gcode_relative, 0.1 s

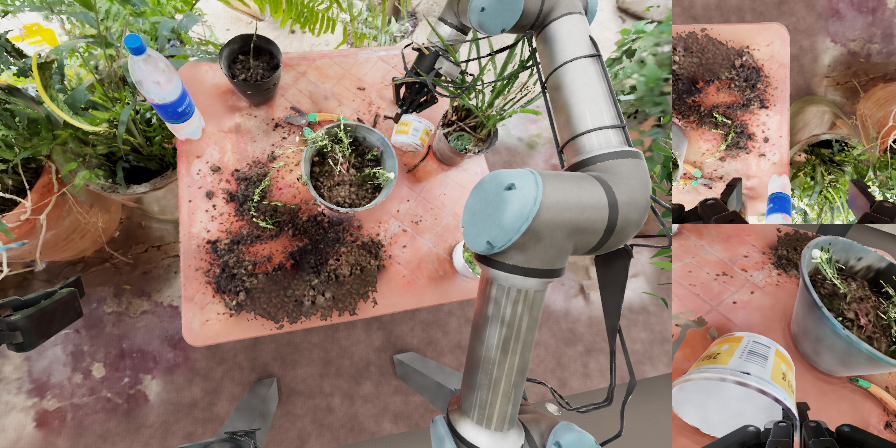R 732 -209 87, -46 43 -78, 24 90 35, 6. L 376 360 413, 45 1 -89, 3 100 2, 87. Camera 315 77 773, 24 -12 -96, -16 -98 8

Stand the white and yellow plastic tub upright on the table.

T1 G91 G1 X-5.1 Y3.5 Z15.0 A-1.3 B-4.1 C1.0 S0.0
